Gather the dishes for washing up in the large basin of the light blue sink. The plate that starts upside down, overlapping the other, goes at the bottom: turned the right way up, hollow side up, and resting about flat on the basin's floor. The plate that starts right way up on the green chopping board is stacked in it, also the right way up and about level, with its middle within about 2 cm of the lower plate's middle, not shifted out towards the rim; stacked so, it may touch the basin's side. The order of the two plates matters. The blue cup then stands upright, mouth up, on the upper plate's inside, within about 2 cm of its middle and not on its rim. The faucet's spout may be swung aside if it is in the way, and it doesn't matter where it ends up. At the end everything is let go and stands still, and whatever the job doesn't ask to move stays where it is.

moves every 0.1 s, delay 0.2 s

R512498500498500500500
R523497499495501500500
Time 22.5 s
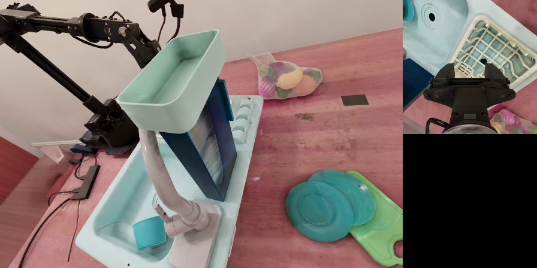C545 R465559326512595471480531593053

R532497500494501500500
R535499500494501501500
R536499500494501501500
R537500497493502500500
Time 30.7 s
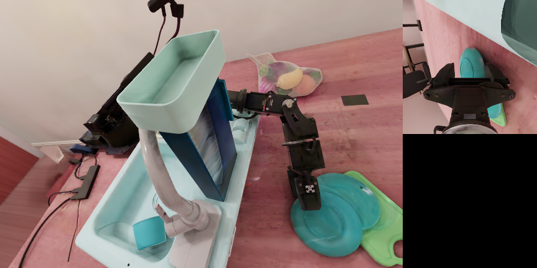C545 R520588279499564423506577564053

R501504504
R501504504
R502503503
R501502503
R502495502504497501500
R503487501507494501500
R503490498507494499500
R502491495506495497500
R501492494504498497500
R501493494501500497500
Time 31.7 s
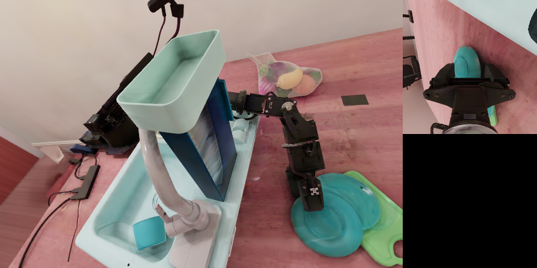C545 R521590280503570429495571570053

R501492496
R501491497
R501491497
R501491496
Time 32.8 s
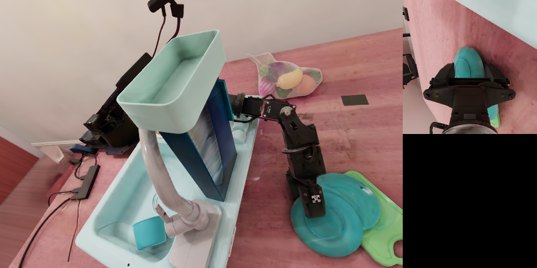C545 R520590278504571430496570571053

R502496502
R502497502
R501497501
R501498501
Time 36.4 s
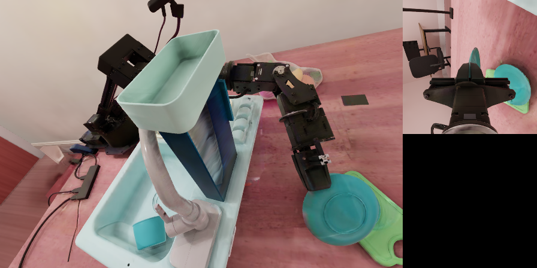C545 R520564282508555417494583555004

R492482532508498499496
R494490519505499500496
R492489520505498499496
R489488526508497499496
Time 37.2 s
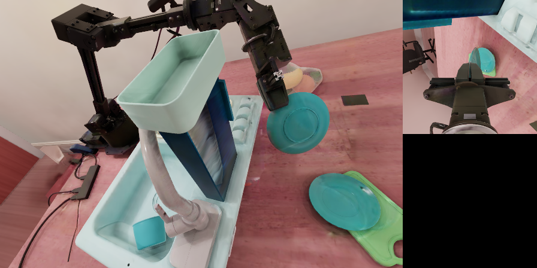C545 R514549305517570430494571570004

R480485528508498499496
R488488519505498499496
R484491516505499500496
R476493519508499501496
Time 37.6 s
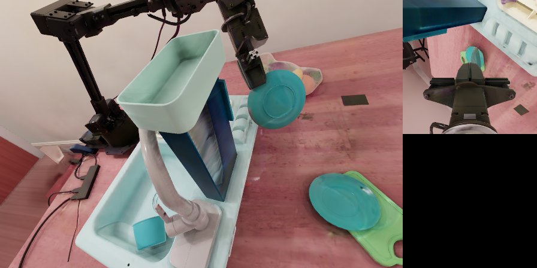C545 R509545313519575437493565576004

R472489522509498500496
R482489515505498499497
R479494511506500500496
R470498510509501502497
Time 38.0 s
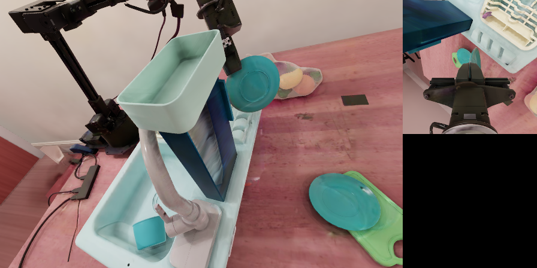C545 R500541321521581446492557582004

R464496511509500502497
R476494506505500500497
R476498498507503500497
R468501493510505501497
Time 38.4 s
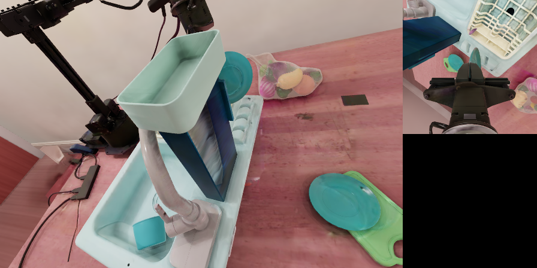C545 R490539326520587455491547588004

R462500489511506501497
R474499490507505500497
R476501487507507500497
R471503483510508501497
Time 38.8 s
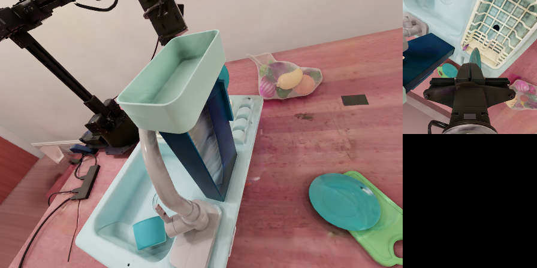C545 R478538325518592467495535594004

R469502480510510500497
R470502477509511499497
R469504475510512499497
R474504478509512499497
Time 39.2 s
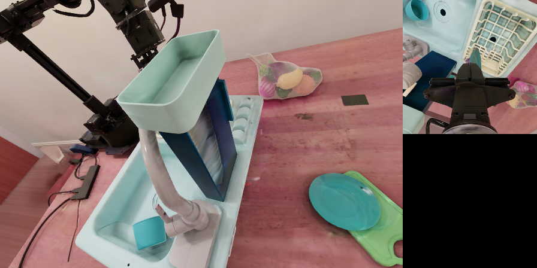C545 R469539321516596477502523597004

R475507477510512500497
R474511474512513500497
R479510478509511500497
R481514480511511501497
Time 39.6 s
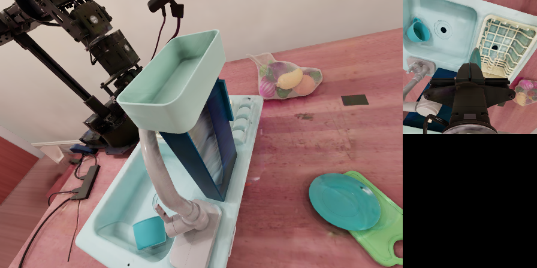C545 R460540313516598489515509599004

R482519480515511500497
R483521478517512500497
R487524479519512500497
R491526482519511499497
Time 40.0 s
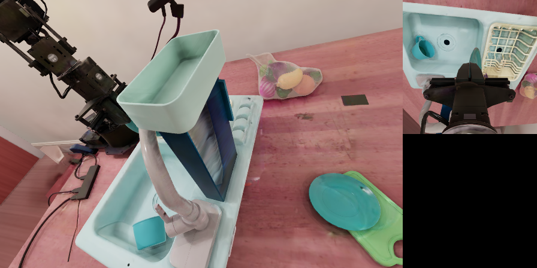C545 R453543304519598504529490595004

R491527483519510499497
R492527484519509499497
R493527484519510498497
R495528486520510498497
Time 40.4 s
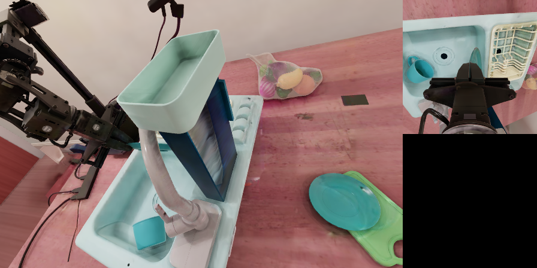C545 R450553299523593527538466586004

R495528486520509498497
R496529489519508498497
R496528491518508498497
R496518494512505499497
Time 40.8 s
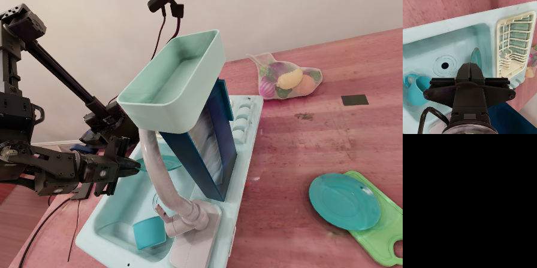C545 R450562294531583547545444569004

R499515499506502500497
R502514503
R502514503
R498513500
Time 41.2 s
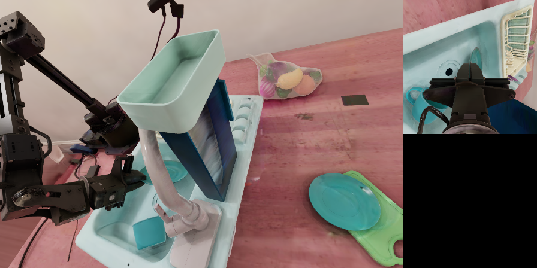C545 R450566293534577554546436562004

R497511498
R496511497501502501497
R496511497
R496510496
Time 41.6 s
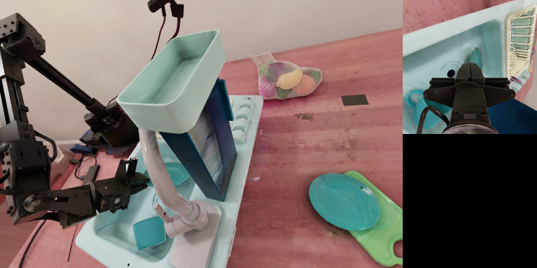C545 R450569293534577555546436562004

R495511494500501502497
R495509495
R497506497
R497505497
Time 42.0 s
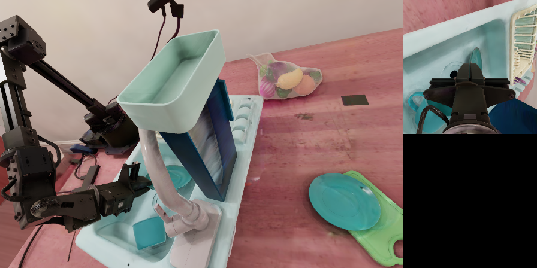C545 R450571292534576555546436561004

R497505497
R497505497
R497505497
R498503498
hold
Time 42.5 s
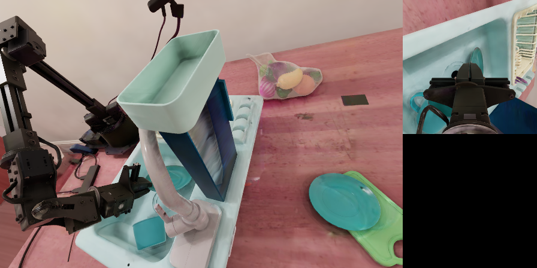C545 R449572292534576555547435561004

hold
hold
R500501501501501499540
R501502502501502498540
R500503502501501499540
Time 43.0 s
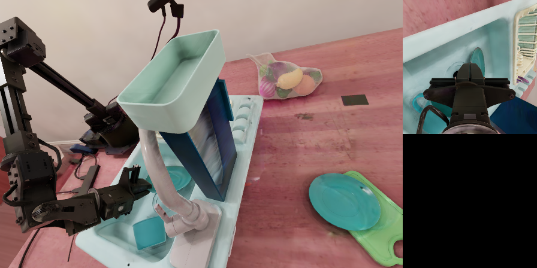C545 R449573291534576555547436560013

R500502502500500500520
R500503503501500500507
R500504503
R501504503
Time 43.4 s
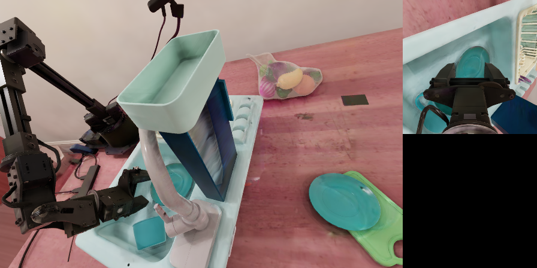C545 R449573291535577554547436561052

R500503502
R493497499500499500500
R487490497499498501500
R489482497
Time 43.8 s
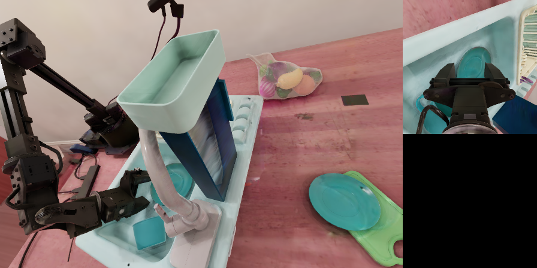C545 R449574291535577554547436561052

R494478499501500501500
R498468498
R497459498
R497472498
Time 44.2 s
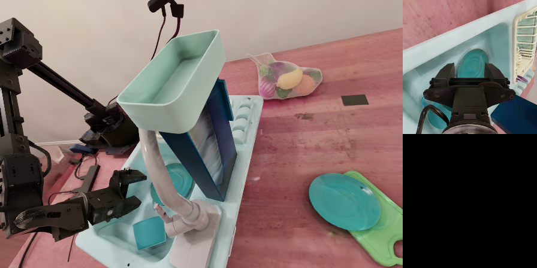C545 R446568290535575556547434559052

R498488499
R499497502
R499497502
R499497502
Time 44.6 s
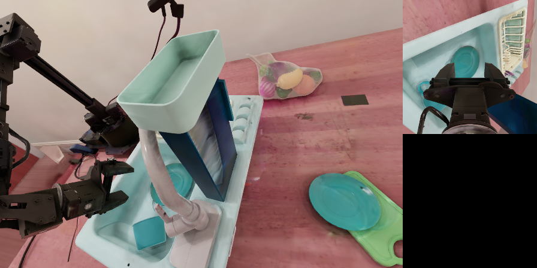C545 R445561289535576555547435560052

R499497502
R500497501
R500498501
hold
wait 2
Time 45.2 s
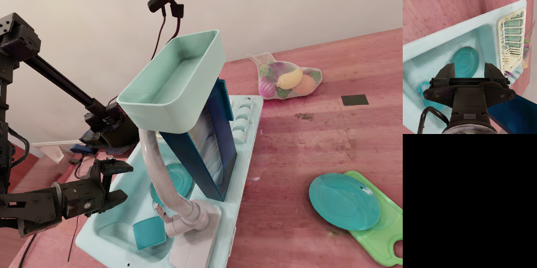C545 R445561289535576555547435560052

hold
R505499510496498501500
R510497519493496502500
R514493528488494501500
R517492533486492500500
R513492527489493500500
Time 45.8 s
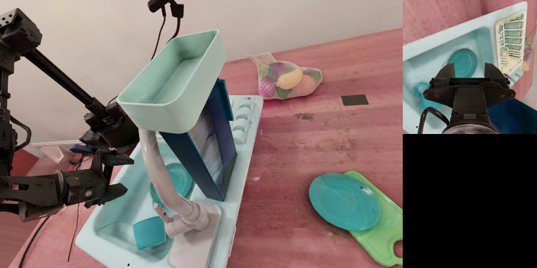C545 R446559293532580551547440565052

R513492526489493499500
R515493529486493499500
R513494525489493499500
R516493525489491498500
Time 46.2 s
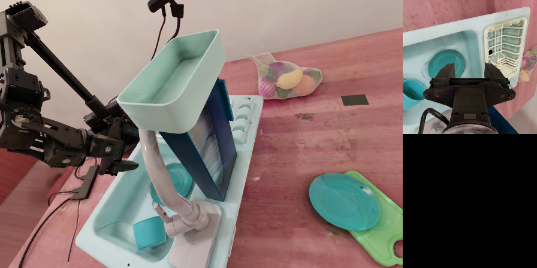C545 R452556306528589537541455579052

R520494526487491498500
R516495522490492498500
R519495521491491498500
R525495520489491498500
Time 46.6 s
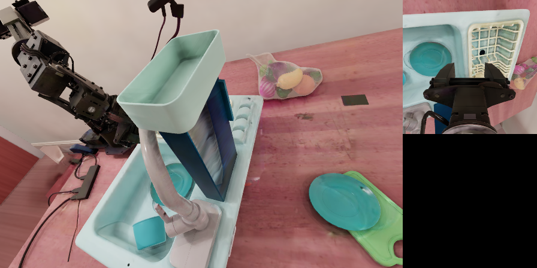C545 R458553313526593526533466588052

R523495519490491498500
R525497518491490499500
R531497517489490498500
R530499516491490498500
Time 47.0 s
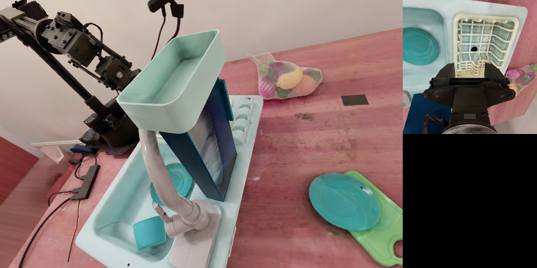C545 R465552321524596516524478594052

R530501514491490499500
R534503512489490500500
R531503512491491500500
R532505510491491500500
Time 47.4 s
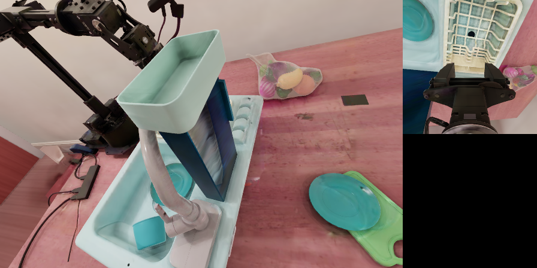C545 R477550325526596502511495599052

R537505506488491499500
R532506506491493500500
R530508502491493500500
R534509495488493499500
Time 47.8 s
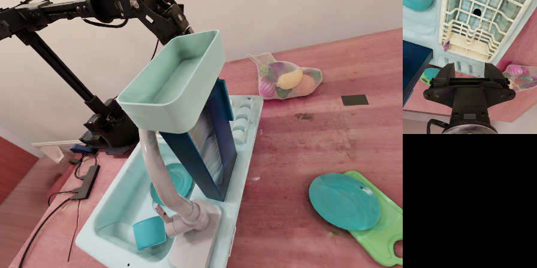C545 R488550327527596491503508600052

R532510496490494499500
R530513493491494501500
R532514488489493500500
R531515487489493500500
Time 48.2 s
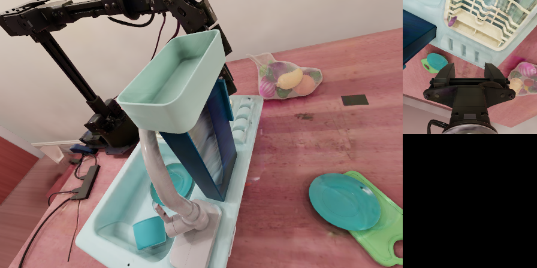C545 R500552323529593477495525597052

R525519484489494502500
R524521480489495502500
R523523478490495502500
R515517486494497502500
